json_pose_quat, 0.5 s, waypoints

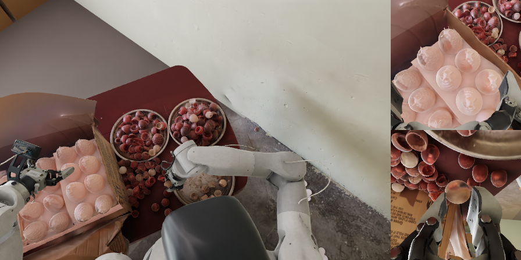R 318 105 100, -6 37 -93, -87 -48 -13, 27. L 360 439 342, 75 -30 -58, -39 -92 -2, 126. Camera 43 17 1169, 42 -3 -91, -9 -100 -1
{"right": {"position": [0.318, 0.105, 0.100], "rotation": [0.145, -0.852, 0.488, 0.120], "gripper": 0.027}, "left": {"position": [0.360, 0.439, 0.342], "rotation": [0.082, 0.872, -0.179, 0.449], "gripper": 0.126}}

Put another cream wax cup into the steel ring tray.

{"right": {"position": [0.310, 0.029, 0.098], "rotation": [0.143, -0.878, 0.448, 0.091], "gripper": 0.000}}
